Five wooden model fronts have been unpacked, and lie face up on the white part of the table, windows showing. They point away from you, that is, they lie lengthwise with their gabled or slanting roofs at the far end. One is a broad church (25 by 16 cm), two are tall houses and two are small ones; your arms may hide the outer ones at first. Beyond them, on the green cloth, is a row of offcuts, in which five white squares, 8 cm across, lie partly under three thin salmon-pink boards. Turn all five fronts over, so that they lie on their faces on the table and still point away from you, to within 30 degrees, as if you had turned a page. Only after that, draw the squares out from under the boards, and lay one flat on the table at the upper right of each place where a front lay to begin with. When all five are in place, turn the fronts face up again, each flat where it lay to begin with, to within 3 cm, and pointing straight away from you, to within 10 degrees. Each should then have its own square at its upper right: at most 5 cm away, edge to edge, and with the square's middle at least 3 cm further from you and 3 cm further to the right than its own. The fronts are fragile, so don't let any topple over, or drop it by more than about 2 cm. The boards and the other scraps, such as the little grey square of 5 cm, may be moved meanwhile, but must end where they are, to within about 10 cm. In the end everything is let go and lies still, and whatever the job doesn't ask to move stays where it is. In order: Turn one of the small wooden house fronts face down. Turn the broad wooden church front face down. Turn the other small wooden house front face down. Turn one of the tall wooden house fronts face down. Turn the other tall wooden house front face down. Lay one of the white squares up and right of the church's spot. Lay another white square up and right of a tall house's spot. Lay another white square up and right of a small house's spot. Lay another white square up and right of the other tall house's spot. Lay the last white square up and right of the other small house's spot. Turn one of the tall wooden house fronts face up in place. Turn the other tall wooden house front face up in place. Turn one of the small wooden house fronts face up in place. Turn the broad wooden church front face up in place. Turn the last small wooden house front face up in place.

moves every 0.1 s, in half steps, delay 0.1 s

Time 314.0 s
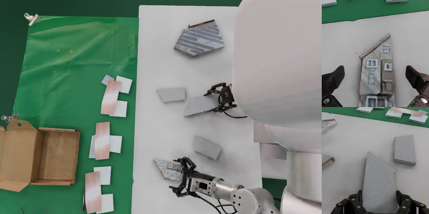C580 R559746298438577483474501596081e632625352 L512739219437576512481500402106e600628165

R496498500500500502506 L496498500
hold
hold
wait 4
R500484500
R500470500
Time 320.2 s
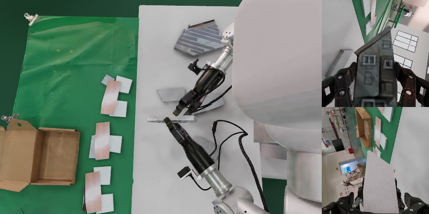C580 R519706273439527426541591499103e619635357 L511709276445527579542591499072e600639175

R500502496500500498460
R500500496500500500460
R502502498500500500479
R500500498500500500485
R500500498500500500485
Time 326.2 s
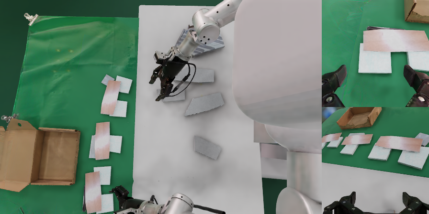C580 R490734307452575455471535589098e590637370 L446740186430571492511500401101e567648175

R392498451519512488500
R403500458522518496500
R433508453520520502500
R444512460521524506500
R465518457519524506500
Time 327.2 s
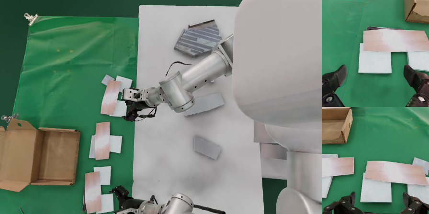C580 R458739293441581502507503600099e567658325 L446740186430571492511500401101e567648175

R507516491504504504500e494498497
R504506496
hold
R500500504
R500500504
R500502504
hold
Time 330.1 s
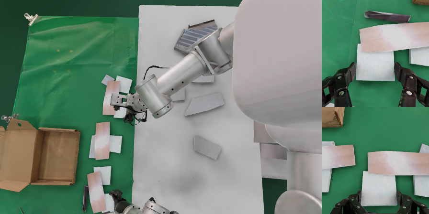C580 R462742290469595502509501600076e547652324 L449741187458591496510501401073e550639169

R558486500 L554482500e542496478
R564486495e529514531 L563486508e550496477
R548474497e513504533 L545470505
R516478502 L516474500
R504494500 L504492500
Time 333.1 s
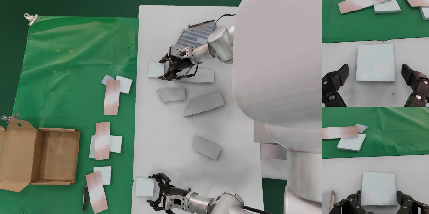C580 R501746341440580504508501600085e605638364 L487745201431572506491500400096e600640177

R498500502500500500506
hold
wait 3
L496476502
L492452503500498502500
R492472497500500502500 L457452514501496506500e490506501
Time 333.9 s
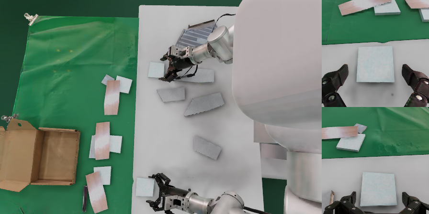C580 R501746341440580504508501600096e604639364 L486742201431572506491500400097e599640176

R485444493500502504500 L424464522501494508500
R441446470501506510500 L393472531501492508500
R404464449500508516500 L381484536501492506500
R380476430498510518500 L381490538501494506500
R383490434499512514500e446580385 L389494535502494504500e419552556
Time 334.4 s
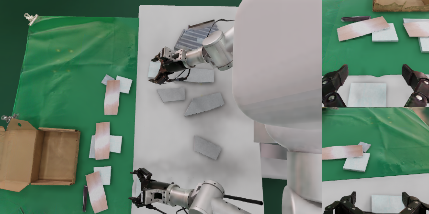C580 R487737335434575508513500599096e600644357 L464736208427568502497499400097e587648180

R395500434499512508500e440566383 L409504531502494498500e423542556
R412512447498514504500 L420510524502492496500
R435522458500510500500 L440518518499494494500
R458530462500506496500 L456524519499496494500
R480520480 L479516510
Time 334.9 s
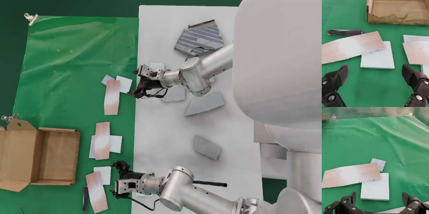C580 R465739322432571515522501598096e586657334 L444739214429571499502500400097e569656191

R493506493 L494506505
hold
hold
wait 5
R490512501 L488512499
R478524504 L476524498
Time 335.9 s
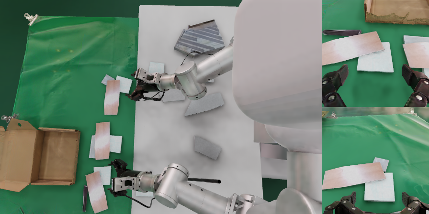C580 R463741320432572515523501597096e582658331 L442741215430571498502500400097e565657193

R476524504 L476522498
R481518506 L480520498500498500500
R488510503500502500462 L488510499500498500470
R496502500500502500462 L496502500500498500470
R498500498500500500471 L498498498500500500477
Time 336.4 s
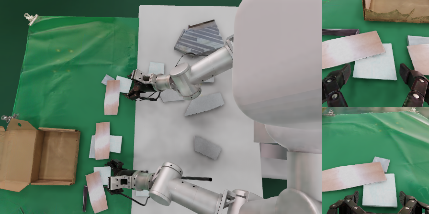C580 R459746321432572516523500597080e578659330 L438745215430571498503499400085e561658196

R500500500500500500487 L500500500502500500488
R500500500500500500487 L500500498500500500488
R500500500500500500487 L500500498500500500488
hold
hold
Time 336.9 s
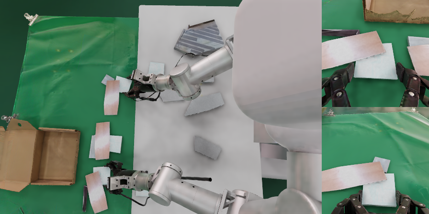C580 R459746321432572516523500597073e577658330 L438745215430571498503500400079e560657196

R504494498497500492490 L504494500501500492490
R510488497496500484490 L510488499500500482490
R510480499494500477490 L510480499499500474490
R508474497493500469490e433488529 L508474501501500468490
R512468499493500467490e426484524 L514468499499502466490
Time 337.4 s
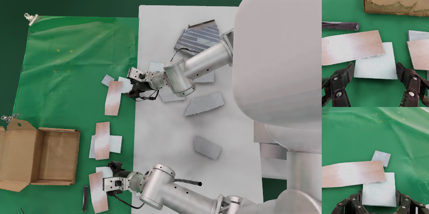C580 R463745320445583512523501597073e573658333 L442744215443582498503501400080e554655192

R518466496493500469490 L520466498499502466490
R536474494496500484490 L540474500500500482490
R553480489 L556482500e545510485
R563484486 L562486502e553512487
R547474487 L545472503
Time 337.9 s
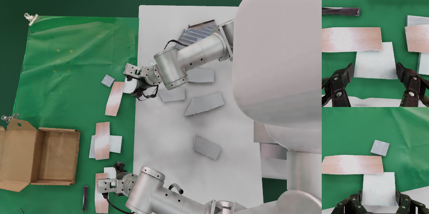C580 R473739318460591509523501597073e566656336 L453739215459591498503499400080e547652189

R518478494 L516474498
R506494499 L504492498
hold
hold
hold
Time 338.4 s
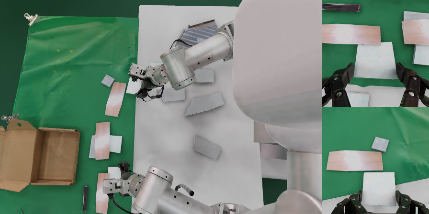C580 R476736317460591509523501597073e570656338 L456735215459591499503500400080e552653188

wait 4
R496490519496496500490 L502490520499502512490
R490478539490490501490 L504482540500504522490
R485470574488484503490 L540492578503510530490
R489470588484482506490 L562500594504510536490
R503480608485484508490 L600522608505512526490
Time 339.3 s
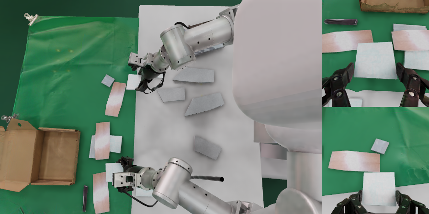C580 R476732324460591495512510599073e573652350 L457731223441581499501499400080e565655189

R514490617485484510490 L611528603504512520490
R531502626491486515490 L605536584503510512490
R537508631496490519490 L601546568502510502490e598484552
R553520623502496520490 L575548543500506498490e565488546
R553522627508502523490e586460511 L555552525
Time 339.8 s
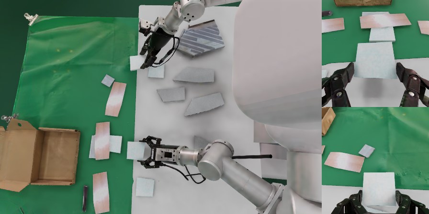C580 R480730349449583478493522597073e590636372 L479737244430571506491500400080e594655200

R568532614512508521490e587480487 L529544511
R572538617518516520490 L517536506
R578544595520522514490 L504518502500502500519
R581548586519526510490 L500506502500502500519
R560544552513518507490 L498500500500500500515
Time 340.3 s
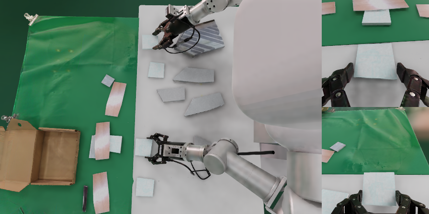C580 R495737376432573495499506600073e610632367 L485746246430571507490500400087e598654205

R544548538508518501490 L498498500500500500505
R518534522504510502490 L494474501e490500481
R507526511 L490450503e491498475
R497510510500504502525 L451446513501502506500
R497502506500504502525 L419456518503502508500
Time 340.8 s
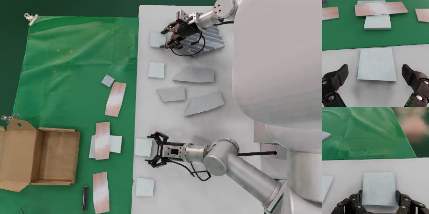C580 R503746382431572504507501600074e615639356 L484741246431572506490500400097e596654202

R500500504500502500520 L397470517501502506500
R498500504500502500507 L393484515500504504500
R498484502 L403496512
R500468500 L414506507498502500500e426514520
R500464500 L440520506498502496500
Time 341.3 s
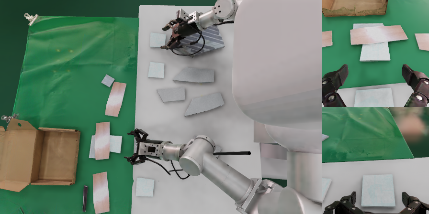C580 R503744383431572506510501600097e615638357 L461737249429570509488500401097e578659203

R502468498 L452522503500500496500
R502482496 L478516500
R502496498 L490502503
L498500504
L498498504
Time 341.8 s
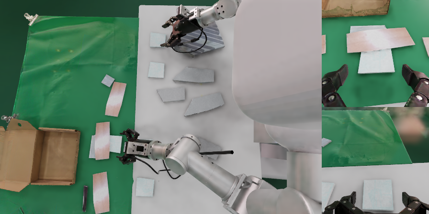C580 R503739382431572506509501600097e617632362 L453741249431572508488500401097e569660206

L500498504
L500500504
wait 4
L488512503
L478524504
L476524500498498500500
L480520498
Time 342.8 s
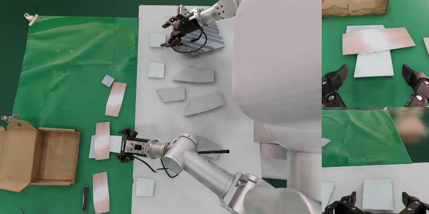C580 R503739382431572506509501600097e617632362 L450744251430571508488499401097e567661207

L490512499500498500468
L495504494500498500468
L500500496500498500476
L500500496500498500488
L500500496500498500488
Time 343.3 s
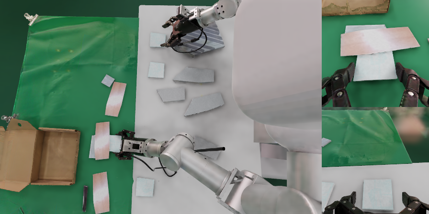C580 R503739382431572506509501600097e617632362 L449745251430571508488499401078e565661209

L500502496500500500488e495498492
Le495498492
hold
L504494500499500490490
L510488499498500482490
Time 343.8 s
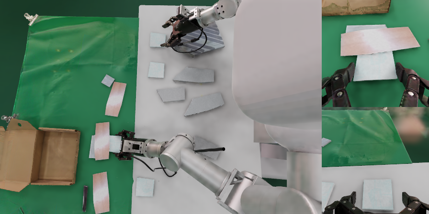C580 R503739382431572506509501600097e617632362 L449746251432572508489500401078e564660209

L510478497497500474490
L508474499497500468490
L510468497495500468490
L518468494495500468490
L540476494498500482490
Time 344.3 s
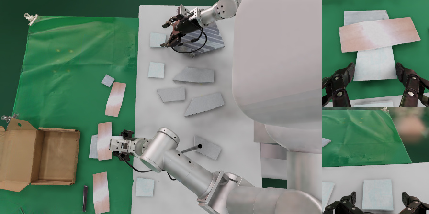C580 R503739382431572506509501600097e617632362 L456742250455589505488500401078e551658208

L555482490
L563486490
L546472495
L518478498
L506494499
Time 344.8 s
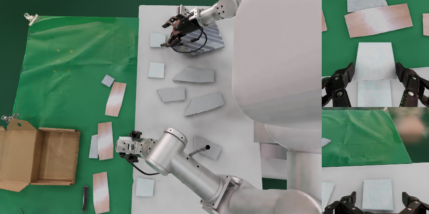C580 R503739382431572506509501600097e617632362 L467736249459591505488500401078e554659206

L502502496
hold
hold
hold
hold
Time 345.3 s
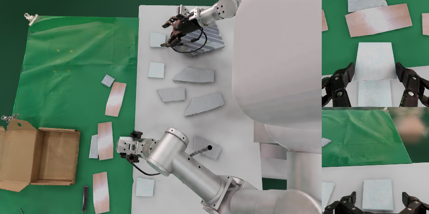C580 R503739382431572506509501600097e618632361 L467736249459591505488500401078e555659206

hold
R514494478504500504500 L504486522497500508490
R528488459511502509500 L508474543492500517490
R553490430513502509505 L541482584495506527490
R568490417513504509505 L558494599495510533490
R581494405508504503507 L594522609505522528490
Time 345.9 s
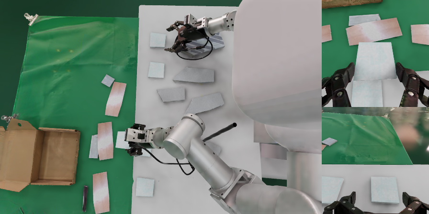C580 R510736374426566513510492599099e626631353 L468730257443582499490492401078e563660210

R590500396502502500505 L601536602515528525490
R593502402498502496500e545456471 L603550568511524513490e572488456
R594506400493498491500 L596554551508520501490
R589508408489498489500 L568548531506512499490
R584510415487498487500 L552548519502508498490
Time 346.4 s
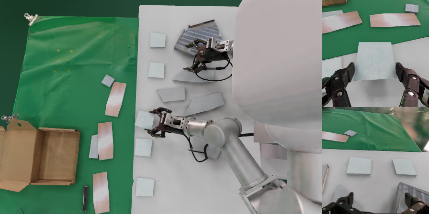C580 R532736351428568514511491599105e638622343 L489738277432571518473499404078e582659205

R573512426487498487500 L533542509
R564512437489498489500 L517532506
R549510453491498491500 L506518503500500500520
R540510462493498493500 L502506502500500500520
R520504478 L500500500500500500516
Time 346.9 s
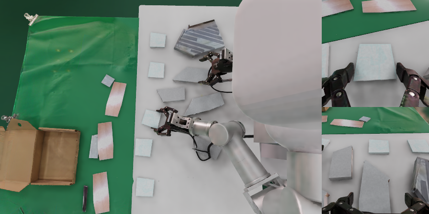C580 R548739335435576506509500600105e642615341 L495746279433571521470499405086e584659205

R507502491 L500500502500500500506
L500484502
L502468500
L500464500
L500468500
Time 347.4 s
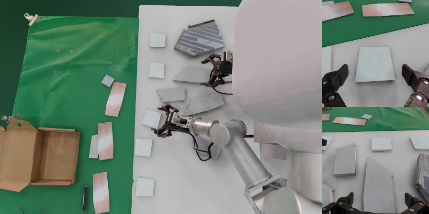C580 R549740333436576505508500600105e643614341 L495742279433571521470499405097e584658205

L500480500
L502494500
L504502498
hold
hold
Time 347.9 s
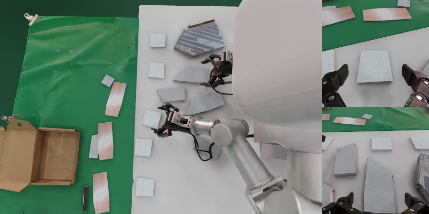C580 R549740333436576505508500600105e642615341 L495738280433571521470500405097e584658203

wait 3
R500516500 L495500492496512502500
R500532500 L490498485491522507500
R498534498 L481490476487534513500
R498528498 L482488480486544516500
R498514498500500500460 L479482476482550520500
R498504498500500500460 L480478484482552522500
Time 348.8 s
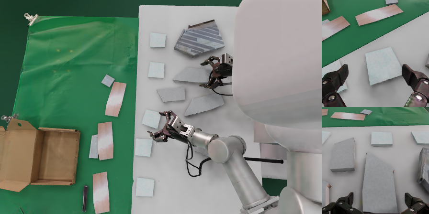C580 R550746333436577505508500600101e640619342 L493738275434568532445486418097e578654188

R498500498498500500460 L484478486482552522500
R496500500498500500478 L487478487482552522500
R496500500500500500485 L490478485482552522500e460454440
R496500500500500500485 L492480483482552522500e462452446
R491474493494502503485 L492480479482550522500
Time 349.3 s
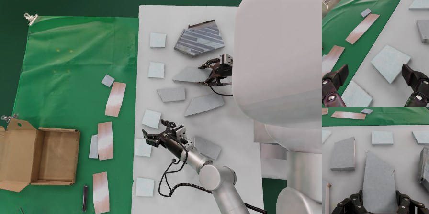C580 R550746333436577505508500600071e640619342 L491733271442563552418461457097e565643170

R486448483490504503490 L492480477482550522500
R467440457474506503490 L496480476482550524505
R447442431458510504490 L494480477481550526505
R438452424452510503490 L498482478483550526505
R444464419448508499490 L498480482483550526500
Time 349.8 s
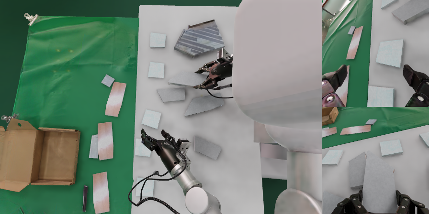C580 R542735321435575491515525596071e641615345 L492728266457562566420440505101e556631160

R444466425447508497490e462518558 L498482480483546528500
R449468429447506495490e478528516 L500482482483548530500
R456466426447504493490 L502486482485546530500e487478491
R458468442449510491490 L500486480485546532500e489482493
R464464443449506491490 L506488483485544532500
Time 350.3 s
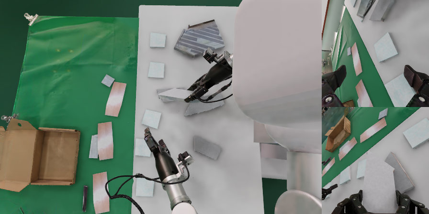C580 R530726299438565457527570566071e635621350 L495724261474564573455426550102e552624156

R468458443447506491490 L503486488488542535500
R469452449447506491490 L503486492492542537500
R473450450447506491490 L507488493494542537500
R478450458451506493490 L508488497494538539500
R480450462455506493490 L508488501496538541500
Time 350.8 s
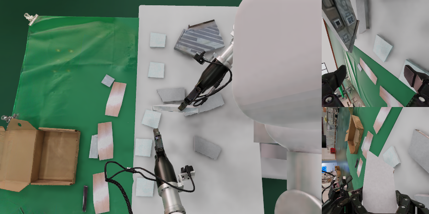C580 R524713284439542432537590522071e628630351 L497721259481563575507424565102e554624156

R482456466461506494490 L512492503496538541500
R484462465465504495490 L510492501496534543500
R480480466478502496490 L512494503498532544500
R474496466490502499490 L515494505498532544500
R484498480 L515496507499530546500
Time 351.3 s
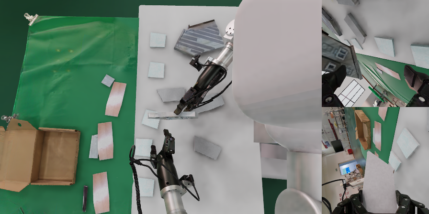C580 R520706276438527426542591499071e624635349 L500719260483559579554438557102e559626156

R495498492 L513494507499528546500
L517496506499526546500
L515494509497524549500
L517494510497522549500
L517492510497522551500
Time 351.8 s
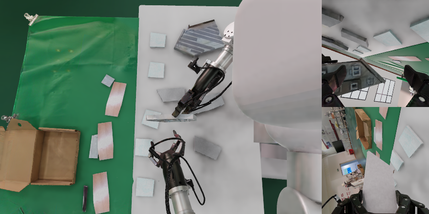C580 R518706275438526426542591498071e623637348 L504718261479552583589475539102e569631158

L517490510497518551500
L517490510497516553500
L521486512495514553500
L519486508495512551500
L521484508493510553500
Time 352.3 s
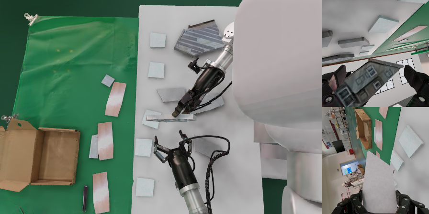C580 R518706275438526426542591498071e623637348 L509715264470543585595525521102e583635164

L519486506489508553500
L523482506487504552500e570500535
L519478504487504554500
L522478504485502552500
L520476502483500552500
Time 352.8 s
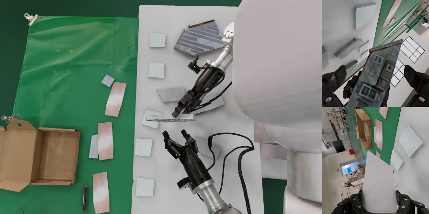C580 R518706275438526426542591498071e623637348 L515710267455533583566575506102e602637175

L513478513483498546500
L502482520484496540500
L482496538490496523500
L465512550499498506500
L462508546e473530513
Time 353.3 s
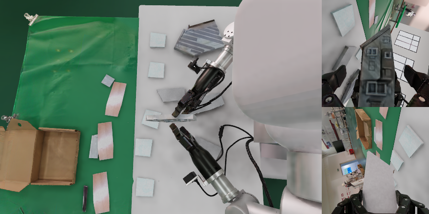C580 R518706275438526426542591498071e623637348 L515708273446528579543590497102e613638187

L473506533
L488502517
L495500507
L498500502500500500460
L498500502500500500460
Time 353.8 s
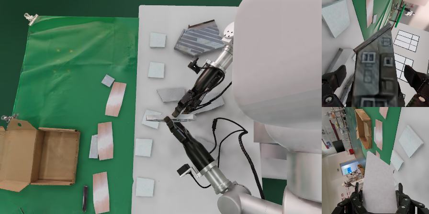C580 R518706275438526426542591498071e623637348 L511709278446528579542591497099e609643189

L498498500500500500461
L498498500500500500480
L498498500500500500485
L498498500500500500485
L498500500500500500485
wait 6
R502500498500498500535
